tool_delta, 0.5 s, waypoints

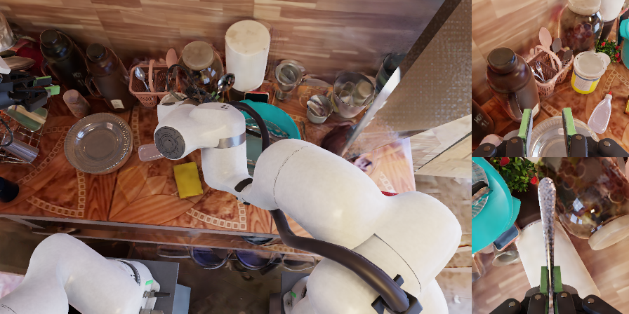R -57 852 523, 20 68 71, -74 -37 56, 8. L -478 790 520, 61 56 56, 68 0 -73, 35. Camera 1150, 1 93 37, 100 -1 0

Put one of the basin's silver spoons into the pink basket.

R555637552467460447493 L500500500500500500499
